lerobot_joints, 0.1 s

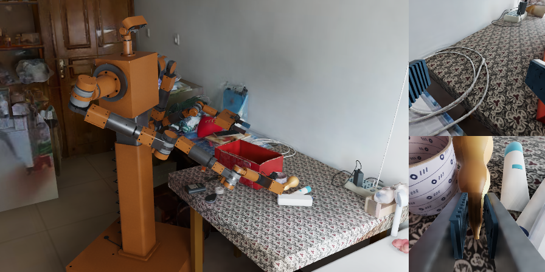R joints 152 -109 -4 -21 -17 51 -99, 742 -31 34, 47 70 -54, 83 -56 0, 13. L joints -70 -87 106 -138 21 51 -17, 470 396 141, 93 1 -37, 1 -100 -2, 88. Camera 995 -1672 873, -33 88 -34, 94 35 0
{"right_j1.pos": 152.3, "right_j2.pos": -108.8, "right_j3.pos": -4.2, "right_j4.pos": -21.5, "right_j5.pos": -17.4, "right_j6.pos": 51.1, "right_j7.pos": -98.6, "right_grip.pos": 15, "left_j1.pos": -69.9, "left_j2.pos": -86.5, "left_j3.pos": 106.0, "left_j4.pos": -137.7, "left_j5.pos": 21.3, "left_j6.pos": 51.4, "left_j7.pos": -16.8, "left_grip.pos": 100}

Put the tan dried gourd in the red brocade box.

{"right_j1.pos": 152.4, "right_j2.pos": -109.1, "right_j3.pos": -6.0, "right_j4.pos": -22.8, "right_j5.pos": -15.8, "right_j6.pos": 52.3, "right_j7.pos": -98.6, "right_grip.pos": 2, "left_j1.pos": -69.9, "left_j2.pos": -86.5, "left_j3.pos": 106.0, "left_j4.pos": -137.7, "left_j5.pos": 21.3, "left_j6.pos": 51.4, "left_j7.pos": -16.8, "left_grip.pos": 100}
